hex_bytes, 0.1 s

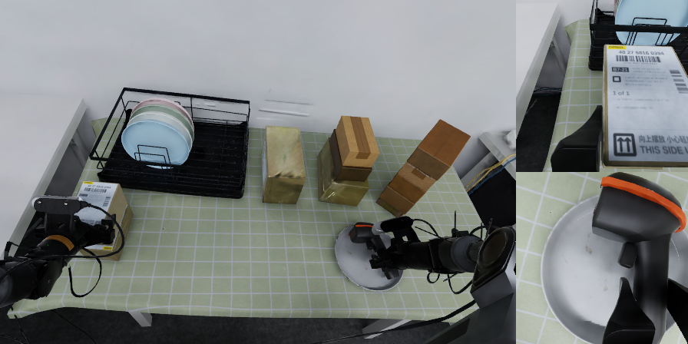R 400 722 310, -9 93 34, 95 -2 30, 39. L -301 640 334, 2 61 79, 100 0 -2, 80. Camera 765, 8 79 61, 99 -11 0

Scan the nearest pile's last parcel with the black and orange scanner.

7F78078157FD8007F0FFF7E480081480080080099E
